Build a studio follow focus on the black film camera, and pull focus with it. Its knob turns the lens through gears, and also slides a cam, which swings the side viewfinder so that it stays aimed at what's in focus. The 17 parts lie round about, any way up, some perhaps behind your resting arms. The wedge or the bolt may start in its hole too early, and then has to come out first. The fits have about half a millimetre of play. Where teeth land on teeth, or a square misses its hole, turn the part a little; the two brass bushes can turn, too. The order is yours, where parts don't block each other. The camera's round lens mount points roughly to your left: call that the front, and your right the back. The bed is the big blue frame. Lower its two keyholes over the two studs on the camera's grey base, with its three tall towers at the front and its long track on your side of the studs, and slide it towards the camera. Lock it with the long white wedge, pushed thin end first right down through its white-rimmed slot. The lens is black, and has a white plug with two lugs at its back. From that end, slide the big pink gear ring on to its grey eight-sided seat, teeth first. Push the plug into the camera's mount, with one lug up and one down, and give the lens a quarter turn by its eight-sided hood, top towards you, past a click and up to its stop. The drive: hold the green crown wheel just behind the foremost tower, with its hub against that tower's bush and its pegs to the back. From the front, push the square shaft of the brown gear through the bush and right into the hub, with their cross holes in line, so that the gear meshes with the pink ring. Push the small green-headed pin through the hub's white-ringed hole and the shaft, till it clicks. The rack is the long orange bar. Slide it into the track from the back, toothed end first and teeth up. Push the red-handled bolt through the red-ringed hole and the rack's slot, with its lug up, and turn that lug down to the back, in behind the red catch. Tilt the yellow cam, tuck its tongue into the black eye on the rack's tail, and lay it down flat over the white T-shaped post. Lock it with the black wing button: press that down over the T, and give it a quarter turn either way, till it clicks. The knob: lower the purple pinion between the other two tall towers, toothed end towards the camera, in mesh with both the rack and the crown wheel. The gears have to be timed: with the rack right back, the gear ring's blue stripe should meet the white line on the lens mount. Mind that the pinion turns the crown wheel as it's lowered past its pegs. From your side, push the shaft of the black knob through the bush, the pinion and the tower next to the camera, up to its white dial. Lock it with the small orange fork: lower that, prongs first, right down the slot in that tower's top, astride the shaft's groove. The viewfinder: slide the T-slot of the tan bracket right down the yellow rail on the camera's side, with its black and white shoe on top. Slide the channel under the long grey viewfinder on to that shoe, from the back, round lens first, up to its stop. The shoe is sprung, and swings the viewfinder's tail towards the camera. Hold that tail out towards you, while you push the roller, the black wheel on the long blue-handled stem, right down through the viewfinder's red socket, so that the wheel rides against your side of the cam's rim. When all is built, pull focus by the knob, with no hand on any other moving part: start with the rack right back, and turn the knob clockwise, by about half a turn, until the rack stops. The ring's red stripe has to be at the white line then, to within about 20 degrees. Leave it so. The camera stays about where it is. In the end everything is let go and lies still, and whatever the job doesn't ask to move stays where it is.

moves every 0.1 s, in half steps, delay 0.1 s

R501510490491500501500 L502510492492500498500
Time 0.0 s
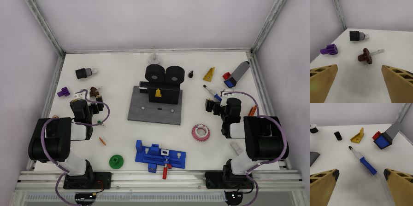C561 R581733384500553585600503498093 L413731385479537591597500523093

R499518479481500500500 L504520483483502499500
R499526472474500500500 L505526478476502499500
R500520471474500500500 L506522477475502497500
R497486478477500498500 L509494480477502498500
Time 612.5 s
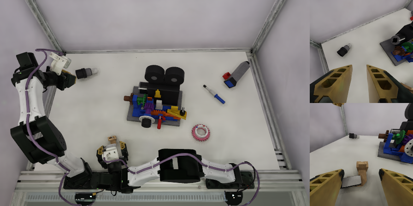C561 R452729327478524594597501523072 L408692390539565565587497450030

hold
hold
R493504507500496500482
R488506515500494500482
R486512526500494500488
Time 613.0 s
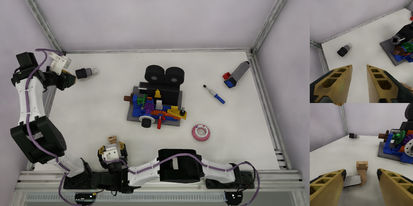C561 R452729327477524594597500523060 L408692390539565565587497450030

R485516536
R487516539497498502500
R490516543
R489512538
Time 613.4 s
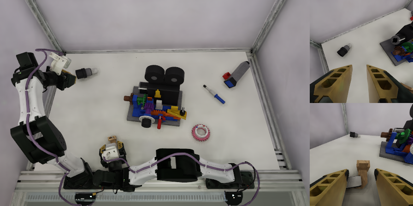C561 R452732329476524594597498525053 L408692390539565565587497450030

R487508532
R488504525498498504500
R489502524
R490500518
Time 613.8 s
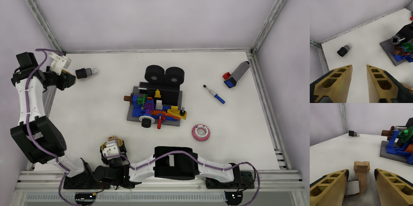C561 R451735333477524594597497524053 L408692390539565565587497450030

R489498517
R491496515
R491496515
R493496514
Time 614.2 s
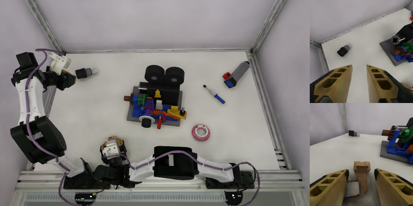C561 R451735333477524594597497525053 L408692390539565565587497450030

R493496514
R493496512498500504460
R494496506498500504460
R494496502499500503467
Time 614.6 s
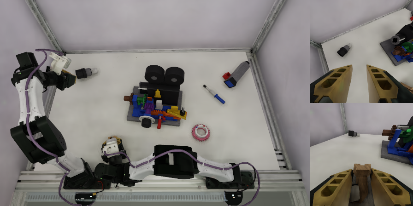C561 R451735335476525594597499525034 L408692390539565565587497450030

R494496502498500501467
R496496501498500501467
R498488501501500497490
R504480499500502493490
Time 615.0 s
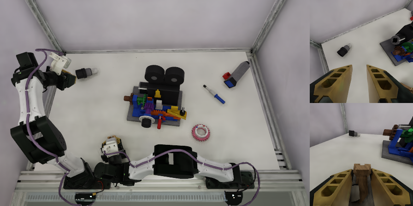C561 R450735335476525594597499525034 L408692390539565565587497450030

R504458499
R504436499
R504424499501502502490
R502412499501502509490
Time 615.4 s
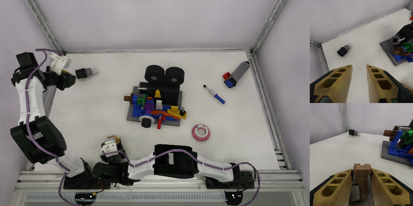C561 R450735335477527594597494525034 L408692390539565565587497450030

R500414500502502513490
R497422499502502513490
R500432500502502513490
R500438500500502512490
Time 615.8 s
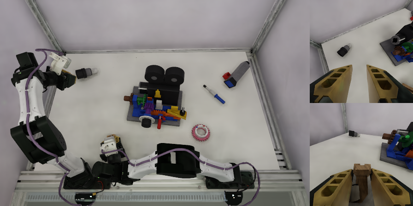C561 R450731335477527594597494525034 L408692390539565565587497450030

R500438500500502512490
R500438500502502513490
R497440499502502513490
R499456498500502512490
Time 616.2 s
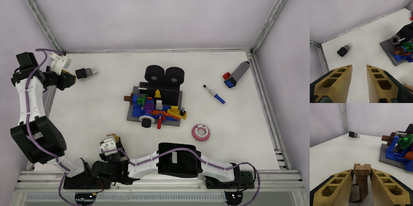C561 R450728335477526594597495525034 L408692390539565565587497450030

R500478500502502506490
hold
R502504499
R502504499
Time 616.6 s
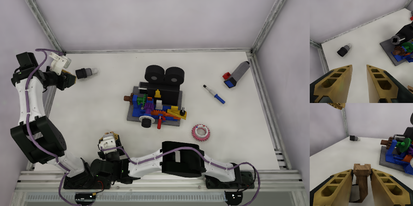C561 R450723335476525594597499525034 L408692390539565565587497450030

R503506501
R503504501
R503506501
R500506500
R500506500
R500506500
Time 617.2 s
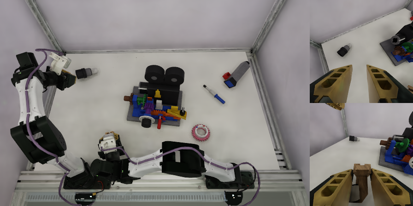C561 R450723335477525594597499524034 L408692390539565565587497450030

R500506500
R506498506497498502490 L524502496497506492508
R512490511493498504490 L551504493496514483508
R530472524492498505490 L577508493493522478519
R550456537489500505490 L598510493493528474515
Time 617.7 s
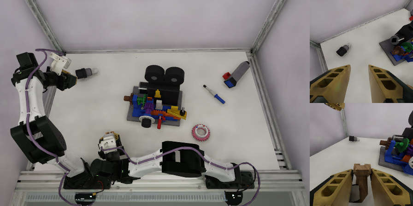C561 R451723336477525594597500524034 L409693390541565563586495449041

R553446537487500506490 L601512494493530474508
R550444544488502503490 L598510493493528471515
R548456548487502499490 L596510490492528469515
R552472550486504493490 L598512489490528470508
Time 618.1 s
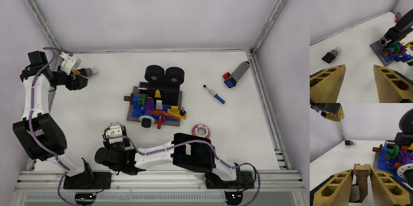C561 R458713343480526594598505520034 L422694390554563556578487439063

R555478555486504490490 L601514487490528470514
R557476554486506490490 L601514487489528469513
R555472552486504493490 L598514486488528470507
R559470550487506494490 L597518485488528470500
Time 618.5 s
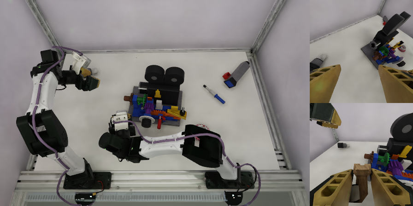C561 R466707353487530594599503513034 L435696390567558546568477430079

R560466549485506495490 L599516483488530470500
R558464546486506497490 L597510485489528469500
R562464543483506496490 L599510483489528469500
R565464541483506496490 L598508486489530469500
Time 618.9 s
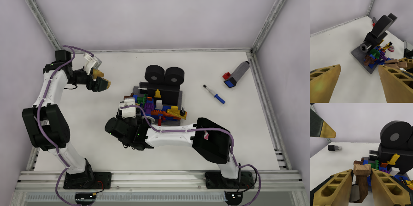C561 R476702363494534594600500506034 L448699389578553533556466424080

R563462538482504498490 L594506487492528469500
R568468535479506497490 L593504489492528469500
R571474532473506496490 L593498492495528470500
R572482530471506495490 L591496493496528472500
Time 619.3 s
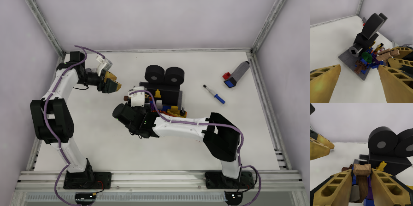C561 R486697371502541591600497499034 L461703387586547519542456421080

R569480529473508499490 L575496494499522477500
R561478525478508503490 L558494493500518481500
R550476518481506508490 L544492495499514484500
R541476512484504508490 L538494497498512487500
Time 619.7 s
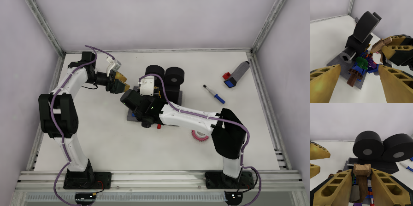C561 R497694378509549587600495492034 L470705387591541510531451419080

R532476508487502509490 L534496494498510487500
R523484506492502510490 L528494491500508488500
R519492507495502510490 L523492492501508490500
R515496505498502511490 L522492493501506490500
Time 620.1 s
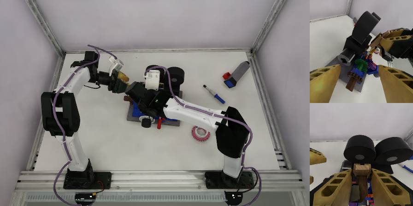C561 R501693381511553584599496489034 L473705387591540508529450418080

R512502500497500509490 L521492491501506490500
R508508495495500508490 L521492491499506491500
R508512490496498505490 L521492491499506491500
R508516490496498505490 L516494492499506491500
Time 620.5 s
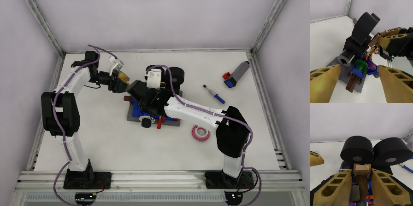C561 R503693382512553584599497488034 L473705387592539507528450418080

R508514490496498505490 L509498496498504494500
R505504492497498507490 L503502498
R503498493498498508490
R503498493498498508490
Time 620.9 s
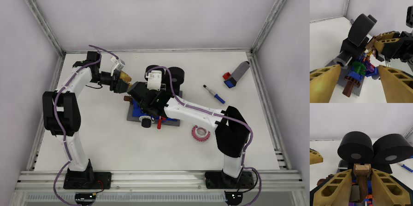C561 R503695381513554583599495488034 L475704386593536505524449418080

R503498493498498508490
R503498493498498508490
R502498496498498508490
hold
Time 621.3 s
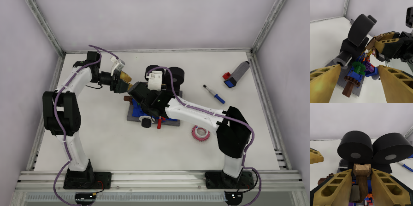C561 R504695381512554583599496489034 L475704386593536505524448418080

hold
hold
hold
hold
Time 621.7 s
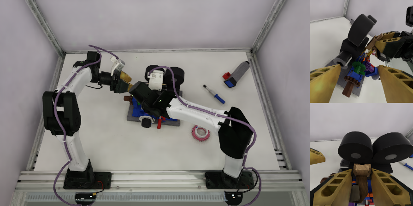C561 R504695381510555583599499489034 L475704386593536505524448418080

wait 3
R499502503501502502490
R501508502
R501512502
R503516501
R502512499502502499490
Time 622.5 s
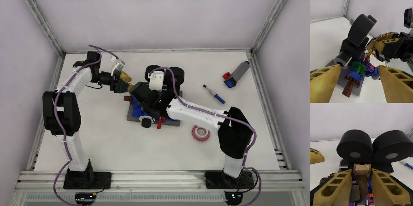C561 R504696381510555583599500489034 L475704386593536505524448418080

R500506500
hold
hold
hold
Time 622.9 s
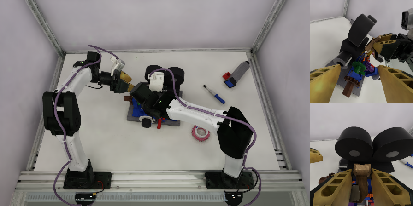C561 R504697381510555583599500488034 L475704386593536505524448418080

hold
R501502502
R501504502
R501506502
R501508502
R500510500
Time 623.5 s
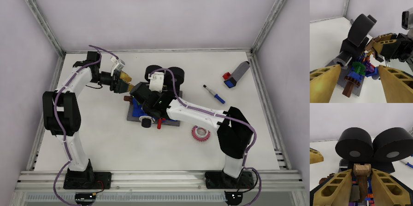C561 R504697381510555583599501488034 L475704386593536505524449418080

R500512500
R501516502
R503518501
R503518501
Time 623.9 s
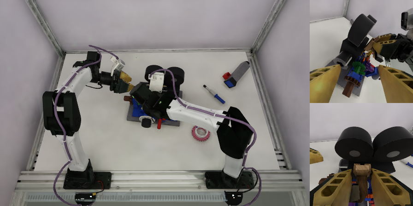C561 R504697381510554583599501488034 L475704386593536505524449418080

R502518499
R502518499497500495490
R502518499497500495490
R502518499497500495490
R502518499497500495490
R502518499497500495490
R501518497497498495490
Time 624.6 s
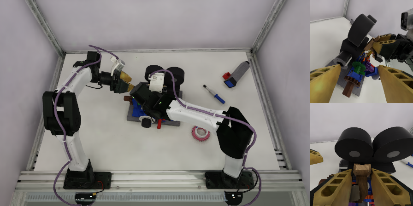C561 R504697381510553584599502487034 L475704386593536505524449418080

R501518497495498496490
R502516499495498496490
R501516497495498496490
R501516497495498496490
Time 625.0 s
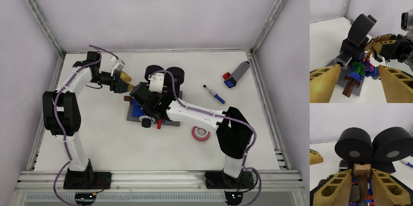C561 R504697381510553584599502487034 L475704386593536505524449418080

R501516497495498496490
R502516499495498496490
R501516497495498496490
R501516497495498496490
R501516497495498496490
R502514496494498494490
R506512494493498493490
R506506494493498493490
R506500494493498493490
R504496495494498494490
R504492495494498494490
R504494495495498496490
R504498495495498496490
R504498495495498496490
R504498495495498496490
R504498495495498496490
R504498495495498496490
R504498495495498496490
R502498496495498496490
R501498497
R498492501
R498494501
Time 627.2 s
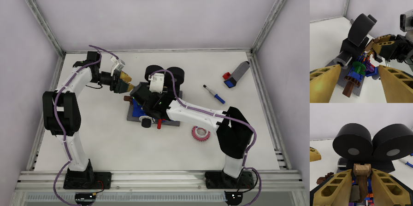C561 R504699380510555583599500488034 L475704386593536505524449418080

R498496501
R498500501
R498504501
R500506500
R500508500
R500508500
R500508500
R500508500
R500508500
R500508500
R500506500
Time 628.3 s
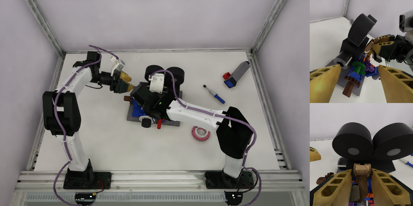C561 R504699380510555583599500488034 L475704386593536505524449418080

hold
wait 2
R498500504
R495500508504502502490
R495508508
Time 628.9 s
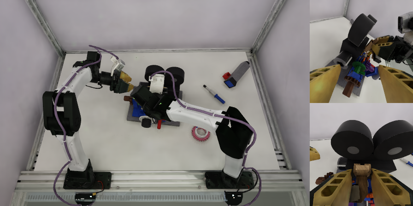C561 R504700380510555583599500488034 L475704386593536505524449418080

R495508508
R494508506
R494504506
R496504505504502502490
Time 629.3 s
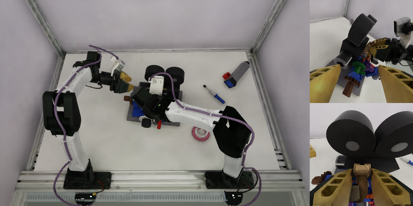C561 R504703380510556582599499488034 L475704386593536505524449418080

R498504504
R501506504503502501490
R501502504
hold
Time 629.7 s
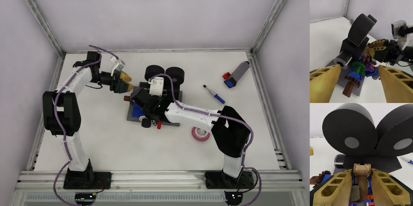C561 R504705381511556582599499488034 L475704386593536505524449418080

R499496503
R499494503
R499494503
R499494503
R499494503
R499494503
R501492502
R502492503
R502492503
R499492503
R499492503
R498496504
R496500505505500504490
R498510504
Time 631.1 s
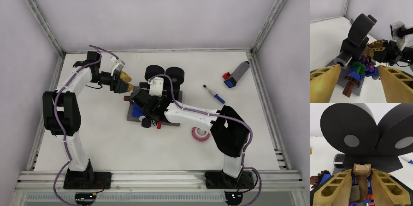C561 R504706381511556582599498488034 L475704386593536505524449418080

R498518504502500503490
R497514502
R498516501497498499490
R499520498
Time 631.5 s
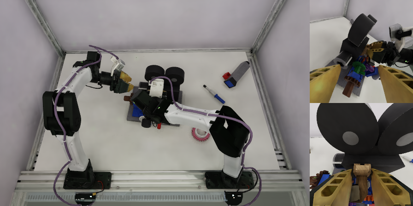C561 R504707381511555583599499488034 L475704386593536505524449418080

R499524498493498497490
R499526496492498495490
R501530494491496494490
R501528494490496495490
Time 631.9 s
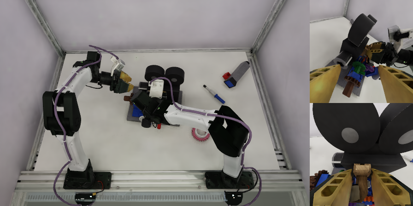C561 R504709381511555583599499488034 L475704386593536505524449418080

R501530494490496495490
R502532492490496495490
R502532492490496495490
R502532492490496495490
R502532492490496495490
R502532492488496493490
R503532493488496493490
R503530493490496495490
R500530493490496495490
R500528493490496495490
R501528494490496495490
R501528494490496495490
R501528494490496495490
R501528494490496495490
R500528493490496495490
R501528494490496495490
R501528494490496495490
R501528494490496495490
R499516498496498498490
R498502501500500500490
R498502501500500500514
R500504500499500498514
R500504500499500498512
R496504501
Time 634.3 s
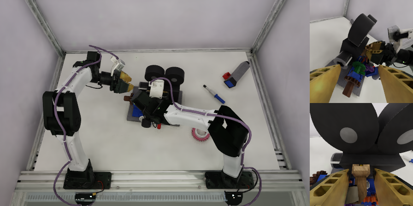C561 R505709381512554583599498487046 L475704386593536505524449418080

R494502499
R494502499
R504502488496500498500
R511502476495504496500
R511488455493502493500
R513476432491500487500
R520446442488498482509
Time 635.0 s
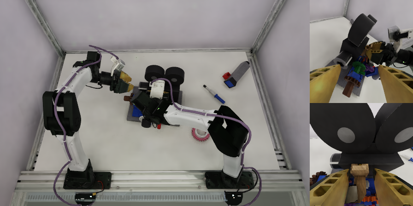C561 R506709380514554583599499484046 L475704386593536505524449418080

R525420458485498481509
R544384491487504487515
R551352517493510497511
R539366520501510509516
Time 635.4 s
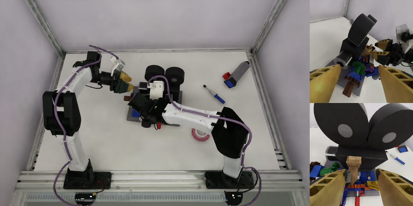C561 R509703374522559578598483486061 L475704386593536505524449418080

R556358523504512509511
R566356517503512508506
R550366511507508510500
R561354510510510512500
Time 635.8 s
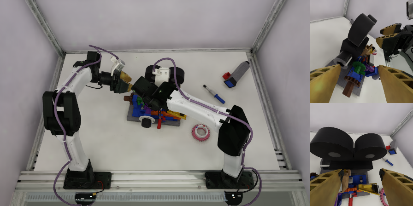C561 R516690379528562574596481479074 L475704386593536505524449418080

R575354501508510509500
R560368497509508511500
R568356499513508516500
R576354491511508517500
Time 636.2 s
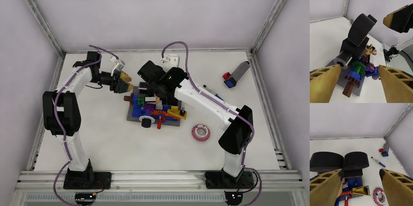C561 R524678382532562571595481474074 L475704386593536505524449418080

R560370490512504518500
R554394510511504528500
R542432525505502533500
R541462540500502533500
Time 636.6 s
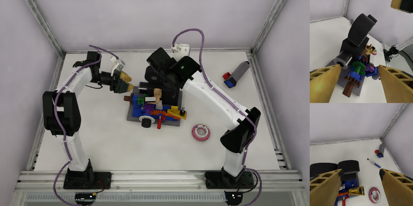C561 R532669384533565569594484470074 L475704386593536505524449418080

R537478550500504533500
R527502552497502528500
R506494542502498525500
R504500547504498524500
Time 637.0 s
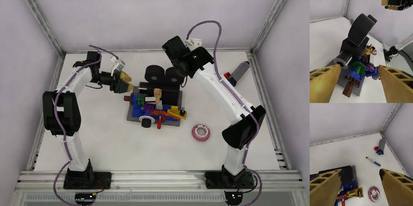C561 R542673390531574560593489465074 L475704386593536505524449418080

R512500552506498527500
R522506560504500528500
R517498551508502523500
R515502552508500523500
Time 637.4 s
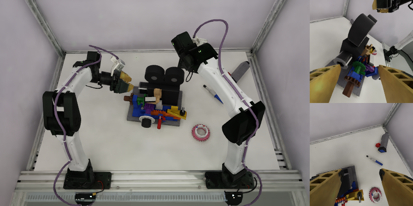C561 R547680396527580553593493463074 L475704386593536505524449418080

R516506554509500525500
R525510560506500527500
R520498553510500522500
R520498553511500524500
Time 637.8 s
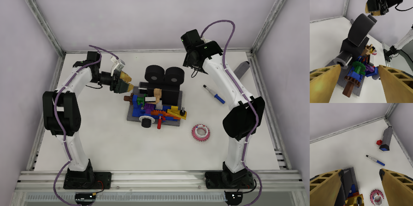C561 R554688401523585546591497460074 L475704386593536505524449418080

R522496552514498525500
R531502559513500527500
R524494551514500522500
R527496552515500523500
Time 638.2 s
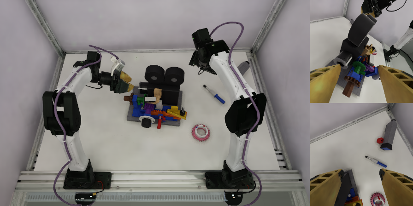C561 R561695406518589541590503456074 L475704386593536505524449418080

R527496552516498525500
R537502557516498528500
R528492554517498522500
R532494553517498522500
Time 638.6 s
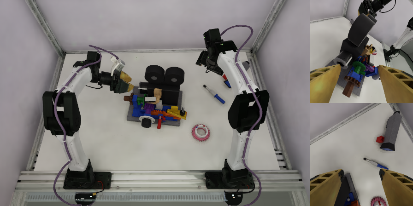C561 R569702409511592537588509453074 L475704386593536505524449418080

R533494550518498524500
R542498554519498526500
R533490548520498520500
R539490549520500520500
